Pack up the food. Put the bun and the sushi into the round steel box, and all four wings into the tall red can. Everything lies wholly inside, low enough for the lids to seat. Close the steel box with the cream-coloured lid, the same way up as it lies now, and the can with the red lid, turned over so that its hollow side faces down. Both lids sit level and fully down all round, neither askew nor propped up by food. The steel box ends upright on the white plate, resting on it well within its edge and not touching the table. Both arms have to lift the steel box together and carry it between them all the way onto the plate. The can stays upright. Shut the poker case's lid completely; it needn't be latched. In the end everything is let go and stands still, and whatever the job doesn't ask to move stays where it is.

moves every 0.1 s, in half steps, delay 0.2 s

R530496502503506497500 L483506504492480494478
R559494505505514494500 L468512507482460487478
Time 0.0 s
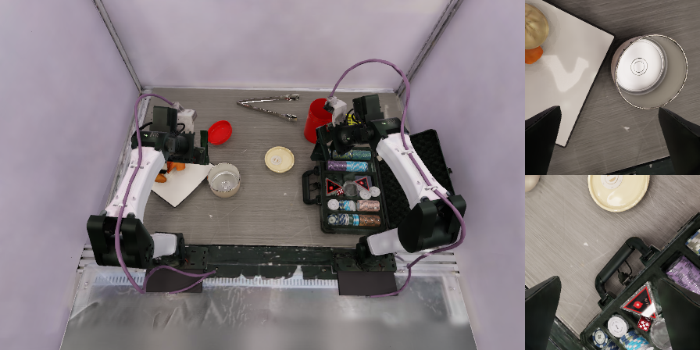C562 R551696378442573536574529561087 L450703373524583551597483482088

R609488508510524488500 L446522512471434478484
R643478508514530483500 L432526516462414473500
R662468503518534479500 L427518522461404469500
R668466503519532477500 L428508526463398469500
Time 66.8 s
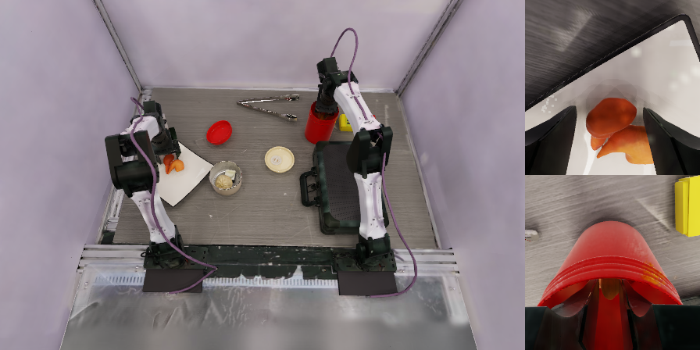C562 R563721434510589544598500478017 L414741396488596524594503533059

R500496500501500498508 L500500500500500500474
R502496501 L502500501500500500482
R503496500 L502500501500500500482
R503496500 L502500501500500500482
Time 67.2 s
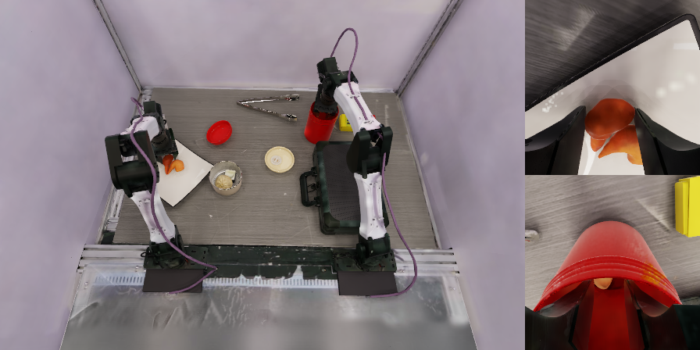C562 R563721434510589544598500478026 L414742396488596524594504533042

R503496500
R501468493507502498500 L500476500
R498438487514502496500 L500452500
R495394478522502495500 L515426494497494495490
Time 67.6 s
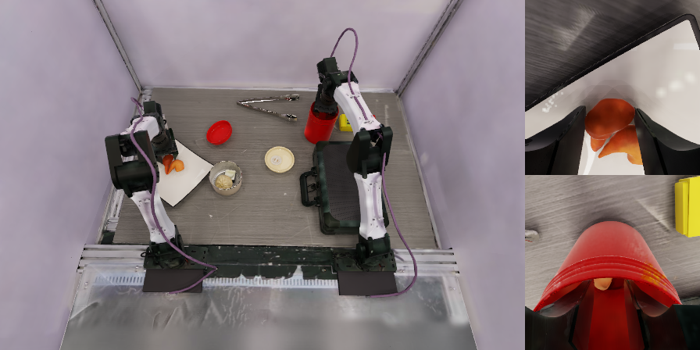C562 R563721434510589544598500478026 L414742396488596524594504533042

R488346474534500494500 L529404493494490492490
R468326460540500500500 L570394486489472483490
R455332448540502505500 L609392477482458475490
R422388421532504521500 L641398460476446467490
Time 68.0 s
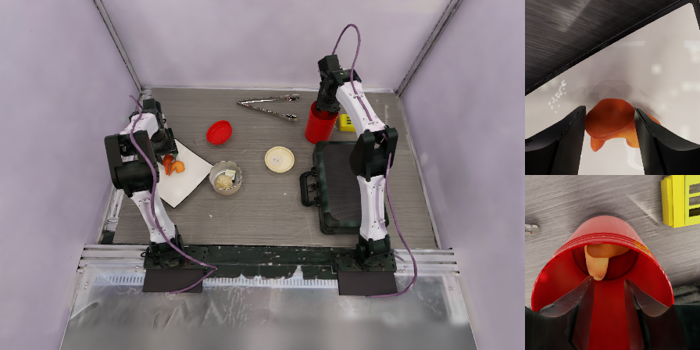C562 R563711431513586549597498478026 L416738394490598517593503536042

R397440405526508535500 L653404446470438461490
R377480391519508545500 L653406440465432460490
R365484394520510554500 L653406440464430459490
R360476402525512560500 L656404443464428459490
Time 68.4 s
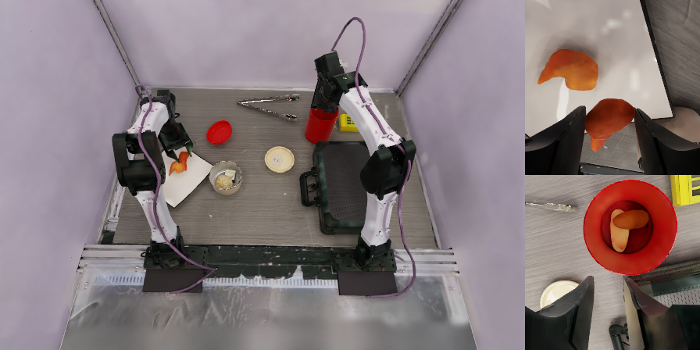C562 R553695418507579561597508478026 L435728390502600504584496554042

R359468404527512564500 L657404444464428459490
R359466404525514566524 L657400447465430458490
R359466404525514566524 L655396450467430459490
R360468405524516565518 L631406456471438463490
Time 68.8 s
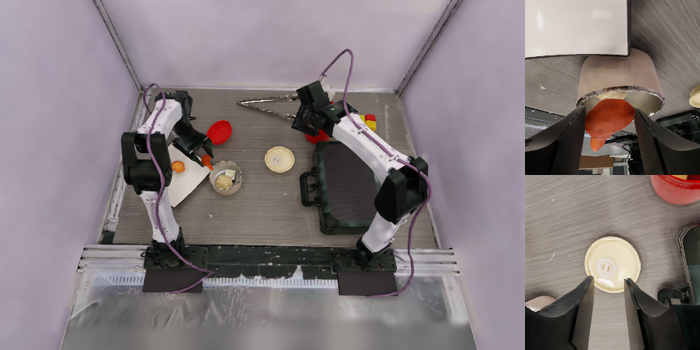C562 R533697399492575566593530477029 L457721382521597488562496578042

R366470405521516565500 L609420458473448470490
R370470406521518565500 L566440472481464479490
R374468407521518565500 L537454484489476485490
R396468425519518558500 L518464491495486490490
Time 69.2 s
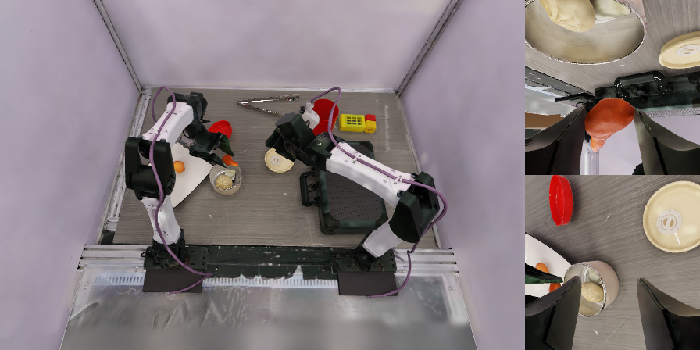C562 R511696380474564572581555480050 L476712377539591484540499592042

R416466445516518550500 L511466493501492493490
R454466480512518536500 L507466495502496494490
R480472499508516525500 L507466495504498495490
R496486507504512514500 L505470494
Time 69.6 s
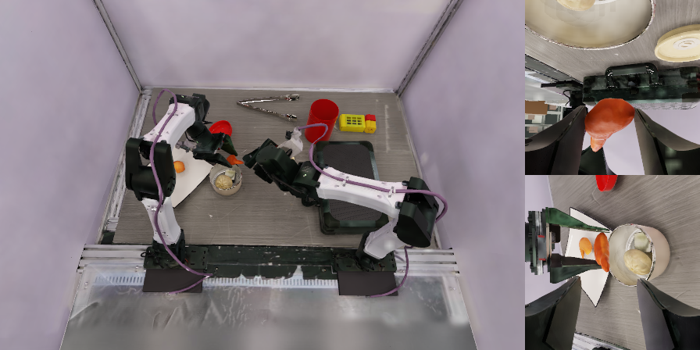C562 R495695366463552577566573482050 L478711376543589482533503594042

R500496506502508507500 L504476495
L503486497
L503494500
R500504497 L502498504
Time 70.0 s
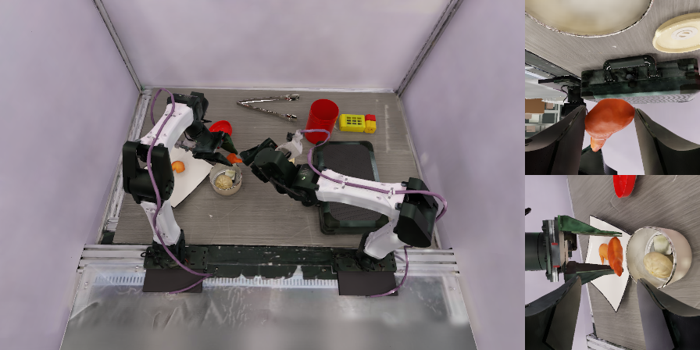C562 R493692367464547581558579481050 L479708375544588484532501595042

R498504496 L502498504
R498502496 L502500504
hold
L500504503
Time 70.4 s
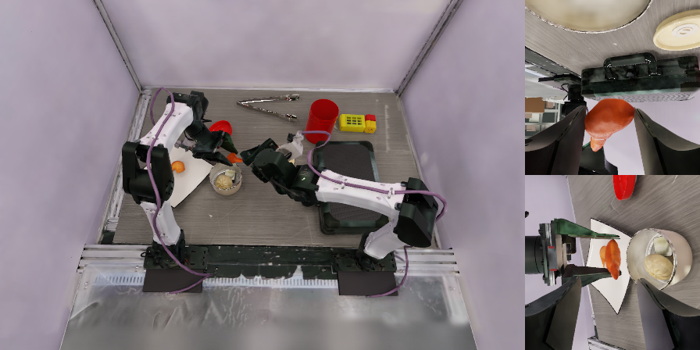C562 R493692367465546581558579480050 L479707375545588484532501595042

L499504502
L499504502
L499504502
L499504502
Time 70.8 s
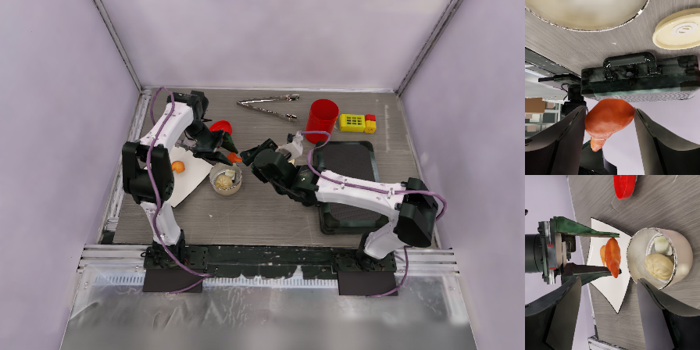C562 R493692367464546581558579480050 L479706376545588485532500595042

R492512504505500504500 L499504502
R484522507508504509500 L499504502
R477530512508504509500 L500506500
R469526518508504509500 L500504500
R465522526506504508500 L500504500
R465522526505502507500 L500504500
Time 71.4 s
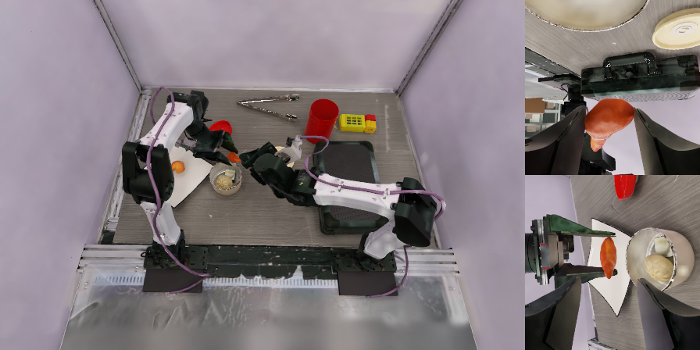C562 R492696367464543583556581482050 L479706376545588485532500595042

R467522527
R468520528
R478510523
R483498520
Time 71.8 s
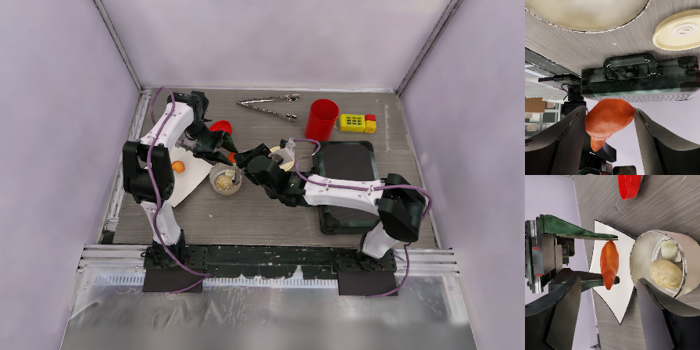C562 R487700370464541583554583483050 L479707376545588484532501595042

R487484515
R488482514
R490484512
R491484514
